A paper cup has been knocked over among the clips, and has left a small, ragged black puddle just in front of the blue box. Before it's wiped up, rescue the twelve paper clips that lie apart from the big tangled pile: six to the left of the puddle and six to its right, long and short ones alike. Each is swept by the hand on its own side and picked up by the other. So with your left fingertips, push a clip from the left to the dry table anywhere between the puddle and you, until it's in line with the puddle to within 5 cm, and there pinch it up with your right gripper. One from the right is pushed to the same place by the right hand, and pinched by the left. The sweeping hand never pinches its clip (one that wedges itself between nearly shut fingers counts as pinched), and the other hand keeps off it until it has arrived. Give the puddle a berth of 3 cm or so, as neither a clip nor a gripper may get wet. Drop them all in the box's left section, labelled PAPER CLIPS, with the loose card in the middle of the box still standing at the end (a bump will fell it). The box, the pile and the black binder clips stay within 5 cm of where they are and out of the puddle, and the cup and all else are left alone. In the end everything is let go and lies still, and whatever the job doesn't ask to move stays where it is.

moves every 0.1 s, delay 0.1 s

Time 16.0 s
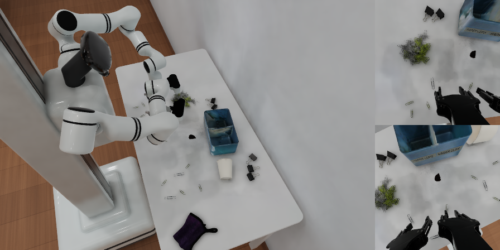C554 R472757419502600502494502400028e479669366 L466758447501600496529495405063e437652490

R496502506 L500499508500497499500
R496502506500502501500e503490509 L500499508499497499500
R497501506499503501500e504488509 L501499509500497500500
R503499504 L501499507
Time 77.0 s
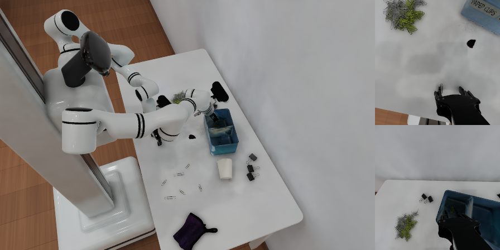C554 R533746440529587540554520418029e489655361 L461769419503600496557495418063e427681464

R479489485497498503500e506497479 L507499485e521485494
R478492484498498503500e504499480 L510499489
R473498482498499504500 L509500492
R470501479497498504500 L505500489
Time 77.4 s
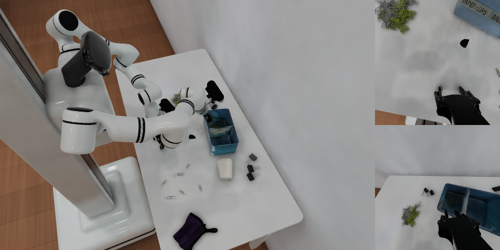C554 R522742434523590538554521418028e491653353 L465769414503600496557496418063e434676461

R469501479497498504500 L504500489e514488493
R481501486498498503500 L503500492e514486498
R484504488498498502500 L503494498
R480505487498499503500 L500490502
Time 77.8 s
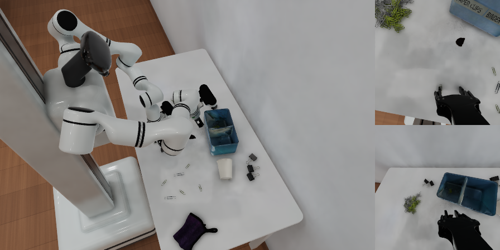C554 R513743428519591536555521419028e492653348 L466769411502600496557495418063e437673459

R475508484497499504500 L497485509501501500471
R476508484497499503500e496510488 L496480512501501500471e511484518
R475509485497498503500e495511490 L496480519501502500481e511481524
R473510487498498504500 L497480524501504500500
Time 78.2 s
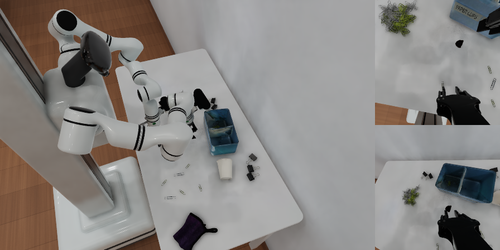C554 R504745422514593533555520419028e491655344 L464762414502600496556495417036e439670464

R469511489497498504500 L493485531502504500500
R466511489495499504500 L489488535502504500500
R464511491495498504500 L488490538502504501500
R476507495497498503500 L493493527
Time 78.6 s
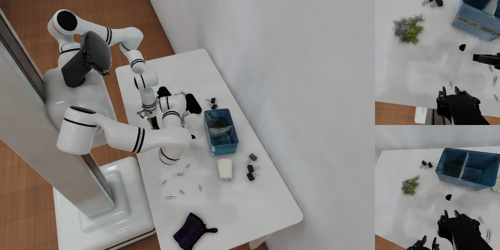C554 R492749417509596528555519418028e490658343 L460756424502600497550496413035e438666475

R475507497496498503500 L492495527501503500500
R469508497494499503500 L488494530501505500500
R461509499494497503500e492514519 L487493538502504501500
R474506501496497502500e493512513 L492495526
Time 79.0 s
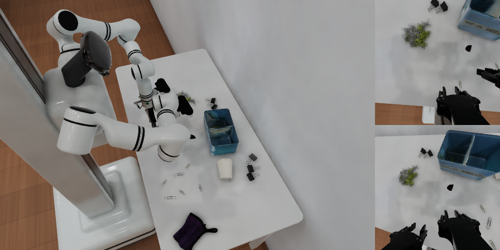C554 R480753415504598520556514418028e488661349 L456753437502600498543498410035e434662486

R474506503495498502500 L492496525501502501500
R474506503493499502500 L490495525500504501500
R472506505493498502500 L490496528501502501500
R478505503494499501500 L492496522501501500500
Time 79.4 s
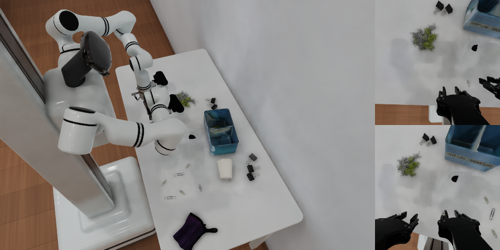C554 R472755416502599513556510418028e486663355 L453751445501600499540499408035e430659493

R482504502495499501500 L493497517501502500500
R488503501496499501500 L496498512e497491508
R490502501497499500500 L496499510
R491502502497499500500 L497498508
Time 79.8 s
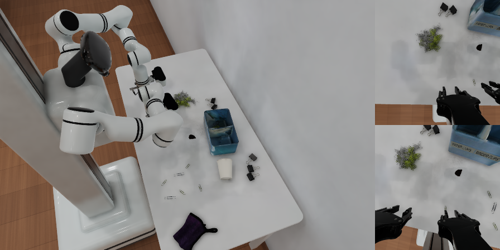C554 R466756416501600507556505418028e483664362 L450750451501600500538500407035e427656498

R491502502497499500500 L497499508500501501500
R492502501497499500500 L497499508
R492501502497499501500 L497499508
R492501502497500501500e498492514 L497498507501501500500
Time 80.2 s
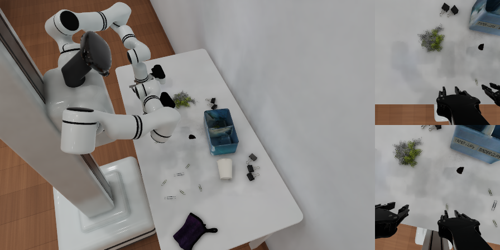C554 R463757417501600503557502418028e482664367 L449749454500600500536500407035e425655500

R494501502e500491512 L498499505
R498500502 L499500503
L499500502
hold
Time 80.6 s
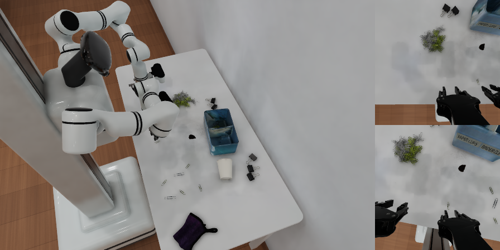C554 R460757417500600501557501418028e481663370 L449749455500600500535500406035e425654501

hold
R502508500499501500491
R504515500500502500491
R503522501500502500494
R502526501500502500500
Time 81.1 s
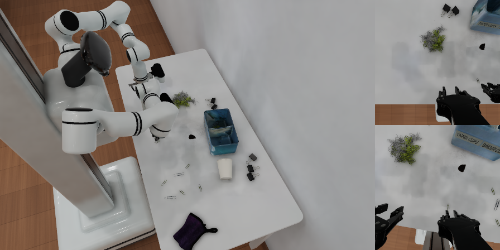C554 R462761417500600500556500417020e480664370 L449749456500600501535501406035e425654501

R500523501
R498519500e495503505
R498511500e499498505
R499504502
